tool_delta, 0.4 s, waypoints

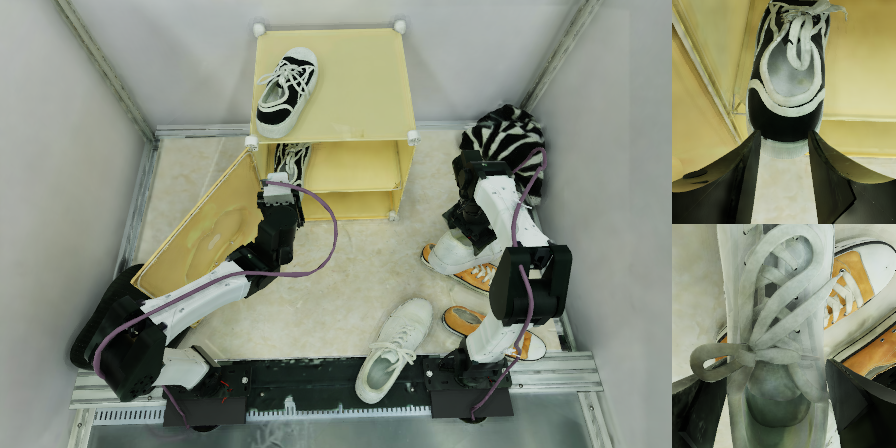R 323 872 420, 35 94 0, 52 -19 -83, 75. L -120 778 484, -5 18 98, 100 -5 6, 34. Camera 996, 0 88 47, 100 0 0

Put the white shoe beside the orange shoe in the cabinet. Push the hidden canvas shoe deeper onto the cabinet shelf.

R495500506499499498460 L486500565498496509499
